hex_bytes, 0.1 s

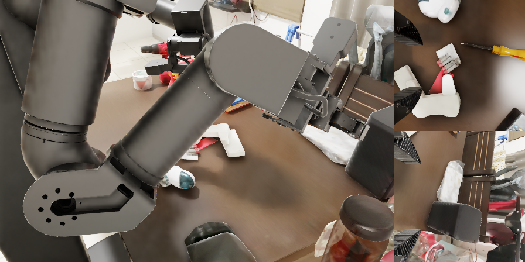R 261 325 512, 56 58 59, 72 3 -70, 105. L 4 485 746, 12 99 1, 34 -5 94, 74. Camera 598, 0 56 83, 100 1 0

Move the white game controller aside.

8008008008008008000008038A87E681B8157B04AF
